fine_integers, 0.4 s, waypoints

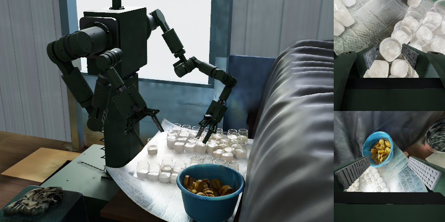R 346 -419 323, 56 2 -83, -51 -78 -36, 85. L 376 180 75, -35 -39 -85, -75 67 0, 57. Camera 860 -1675 931, -32 88 -34, 94 34 0
34588,-41932,32313,-26611,9295,-8090,8520,37581,17979,7519,10746,-23946,2992,5701

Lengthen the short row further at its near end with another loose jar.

34588,-41932,32313,-26611,9295,-8091,8520,37577,17980,7522,10749,-24011,3056,3581
